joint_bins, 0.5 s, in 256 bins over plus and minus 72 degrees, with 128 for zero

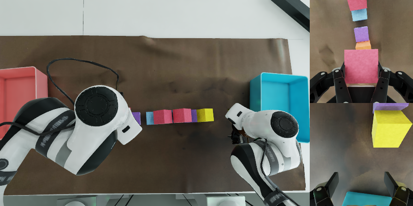R joints 35 -10 -27 -140 -8 132 -79, 457 -343 117, -3 -3 -100, 100 6 -3, 87. L joints -16 2 -20 -103 5 105 61, 497 125 270, 0 6 -100, -100 8 0, 61. Camera 461 16 899, 13 -3 -99, 0 -100 3

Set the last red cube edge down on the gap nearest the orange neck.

128 128 128 128 128 128 128 254 106 159 130 147 150 112 99 62
